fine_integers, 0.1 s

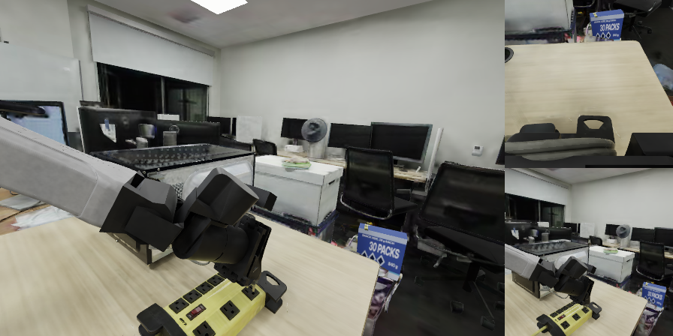R 515 -340 90, 85 -6 -53, -8 -100 -1, 18. Camera 221 -533 377, 80 56 -22, 58 -81 6
51495,-33966,8965,27159,-1172,15099,1778

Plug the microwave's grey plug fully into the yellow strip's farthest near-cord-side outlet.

51374,-33756,8784,27300,-1153,15084,0
